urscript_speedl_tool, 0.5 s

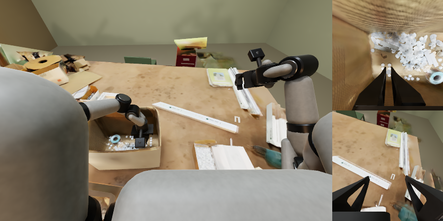R 366 315 492, 12 65 75, 98 -21 2, 89. L -109 578 335, 3 98 -20, -100 2 -6, 11. Base. Camera 659, 0 72 70, 100 0 0

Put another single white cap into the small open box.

speedl(in_tool([0.000, 0.000, 0.000, 0.00, 0.00, 0.00]), a=5) # right
rq_move(2) # right
speedl(in_tool([0.043, 0.001, -0.220, -0.01, -0.01, 0.00]), a=5) # left
rq_move(239) # left
set_base([0.000, 0.000, 0.000])
